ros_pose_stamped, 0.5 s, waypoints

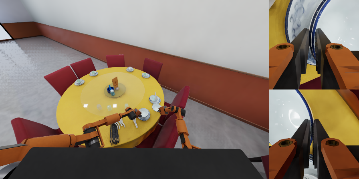R 616 -280 83, 48 11 -87, -85 -19 -49, 3. L 565 -64 73, 33 -37 -87, 59 -63 50, 7. Base. Camera 54 3 958, 73 0 -68, 1 -100 1
right_pose: {position: {x: 0.6160, y: -0.2801, z: 0.0825}, orientation: {x: -0.755, y: 0.604, z: -0.159, w: 0.199}}
right_gripper: {position: 0.0029}
left_pose: {position: {x: 0.5648, y: -0.0638, z: 0.0730}, orientation: {x: 0.899, y: 0.353, z: 0.089, w: 0.242}}
left_gripper: {position: 0.0075}
base: {forward: 0.0000, left: 0.0000, turn_left: 0.000}

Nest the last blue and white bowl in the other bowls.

right_pose: {position: {x: 0.6156, y: -0.2800, z: 0.1043}, orientation: {x: -0.755, y: 0.604, z: -0.158, w: 0.199}}
right_gripper: {position: 0.0000}
left_pose: {position: {x: 0.5645, y: -0.0638, z: 0.0729}, orientation: {x: 0.899, y: 0.353, z: 0.089, w: 0.241}}
left_gripper: {position: 0.0005}
